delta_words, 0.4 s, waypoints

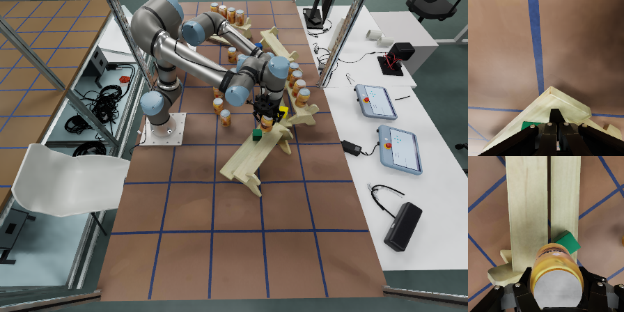R 159 790 647, -1 100 0, -81 -1 59, 65. L 152 946 730, -8 82 -56, 100 9 -1, 0. Camera 1005, -1 87 49, 100 1 0

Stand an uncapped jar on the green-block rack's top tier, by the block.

R right 40 down 19 near 27 tipaway 0 close 40 L left 1 down 3 away 2 tipaway 0 open 1
